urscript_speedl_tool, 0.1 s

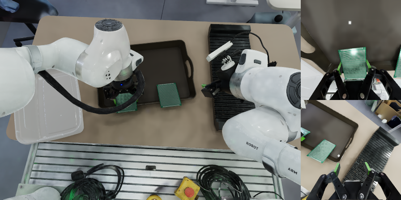R 229 625 307, -17 85 49, 80 -17 58, 83. L -92 726 261, 3 97 -25, 99 0 13, 80. Camera 741, 0 94 34, 100 0 0

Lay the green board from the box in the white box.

speedl(in_tool([0.000, 0.000, 0.000, 0.00, 0.00, 0.00]), a=5) # right
rq_move(0) # right
speedl(in_tool([0.000, 0.000, 0.000, 0.04, -0.01, -0.01]), a=5) # left
rq_move(135) # left
